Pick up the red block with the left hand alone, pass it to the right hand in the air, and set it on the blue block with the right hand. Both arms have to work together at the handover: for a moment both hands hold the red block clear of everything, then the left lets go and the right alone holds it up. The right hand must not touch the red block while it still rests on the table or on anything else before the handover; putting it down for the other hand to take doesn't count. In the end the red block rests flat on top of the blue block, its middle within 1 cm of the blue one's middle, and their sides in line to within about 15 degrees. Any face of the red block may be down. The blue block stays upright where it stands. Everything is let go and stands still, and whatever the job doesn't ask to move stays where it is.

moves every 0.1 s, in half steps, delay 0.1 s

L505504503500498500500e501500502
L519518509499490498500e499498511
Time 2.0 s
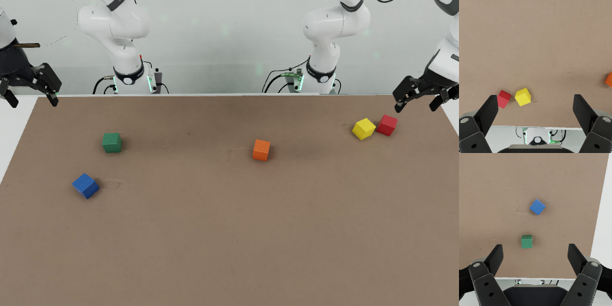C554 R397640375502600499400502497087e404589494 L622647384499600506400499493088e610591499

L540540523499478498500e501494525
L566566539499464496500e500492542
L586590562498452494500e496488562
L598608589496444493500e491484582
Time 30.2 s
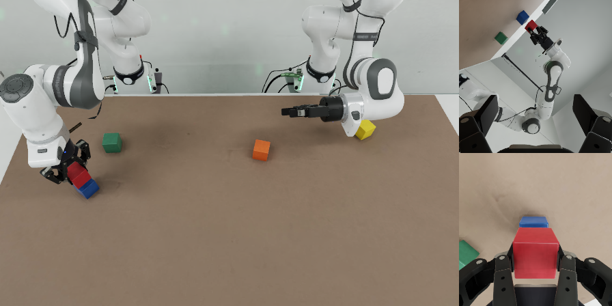C554 R397707370500600500442500419050e405594480 L546673406401501489507430429088e610590502

R503496503
hold
hold
hold
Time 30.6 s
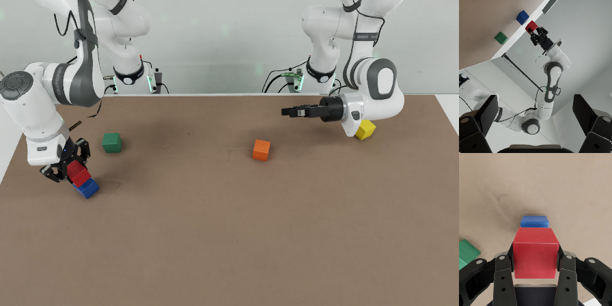C554 R397706370500600500442500419050e405593481 L546673406401501489507430429088e610590502

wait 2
R503510497
R503516497
R505520496
R505524494
R504526493
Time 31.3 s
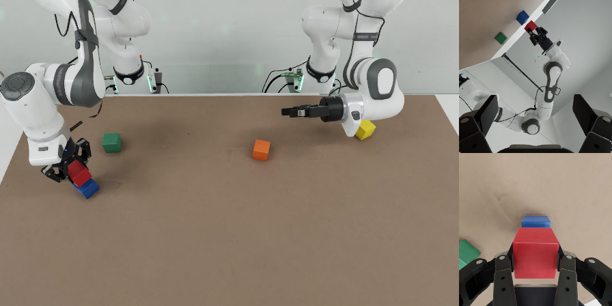C554 R397707371500600500442500419050e405593481 L546673406401501489507430429088e610590501

R503526491
R503526491
R503526489
R503520489
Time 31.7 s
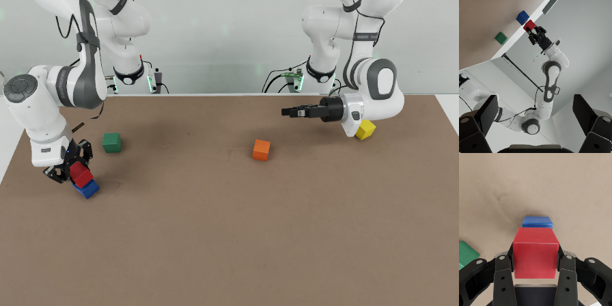C554 R397709372500600500442500418050e405593480 L546673406401501489507430429088e610590501

R503516489
R503512489
R501512489
R501510489
R502510491
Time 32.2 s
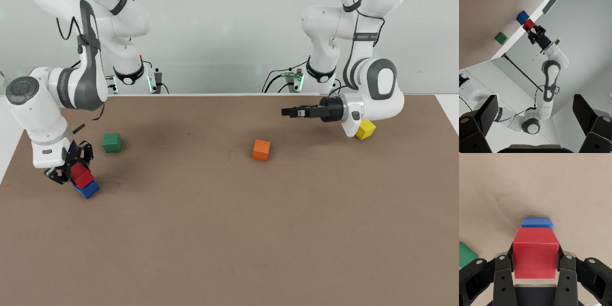C554 R397710371500600500442500418050e405594480 L546673406401501489507430429088e610590501

R502508491
R502504491
R502502493
R503502495
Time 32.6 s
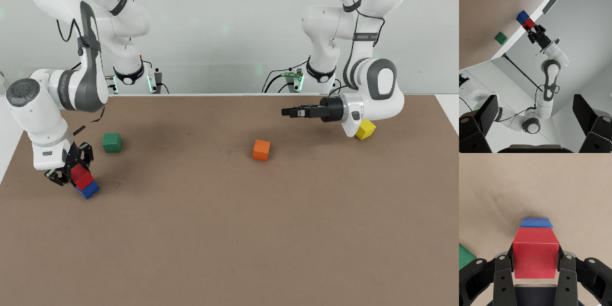C554 R397711371500600499442499419050e405594479 L546673406401501489507430429088e610590501

R503502497
R502502501
R503502503
R501502504
